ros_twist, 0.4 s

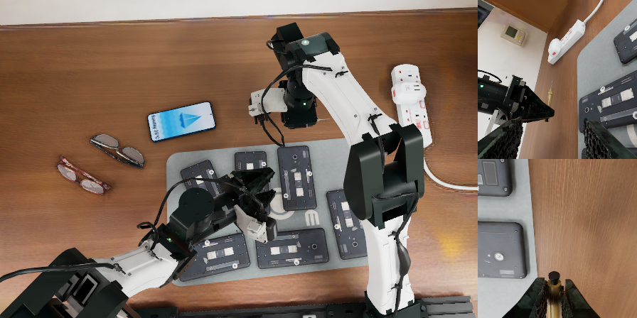R 422 -106 72, -2 1 -100, 100 6 -2, 10. L 255 -41 135, 49 -84 -22, -50 -7 -86, 44. Camera 35 20 886, 34 0 -94, -3 -100 -1

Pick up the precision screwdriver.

right_twist: {linear: {x: -0.205, y: -0.045, z: 0.087}, angular: {x: 0.08, y: 0.23, z: -1.34}}
right_gripper: {position: 0.000}
left_twist: {linear: {x: -0.034, y: -0.047, z: -0.004}, angular: {x: -0.86, y: 1.43, z: 0.37}}
left_gripper: {position: 0.044}
